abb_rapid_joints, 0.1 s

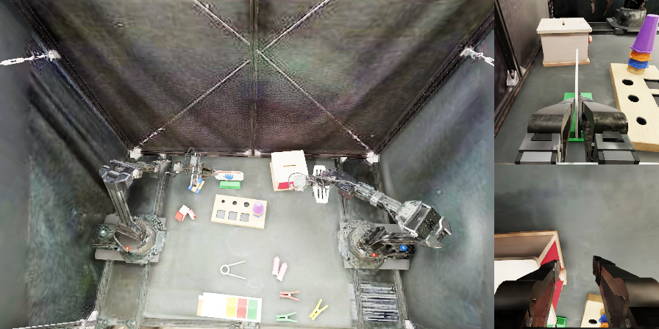R joints -44 -16 39 0 56 -45, 202 -261 134, 12 13 -98, -99 -1 -12, 38. L joints 72 20 42 -99 67 150, 286 163 98, -1 -96 -27, -100 1 1, 3. Camera -231 -4 1239, 44 2 -90, 3 -100 -1
T_ROB_R: MoveAbsJ [-43.9,-15.7,39.0,0.3,55.6,-45.0], vmax, fine, tool0;
T_ROB_R: g_MoveTo 37.6;
T_ROB_L: MoveAbsJ [72.2,19.6,41.5,-98.5,67.0,149.7], vmax, fine, tool0;
T_ROB_L: g_MoveTo 3.0;

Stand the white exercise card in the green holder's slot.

T_ROB_R: g_MoveTo 38.4;
T_ROB_L: MoveAbsJ [72.3,20.2,41.6,-98.8,66.9,151.0], vmax, fine, tool0;
T_ROB_L: g_MoveTo 0.0;
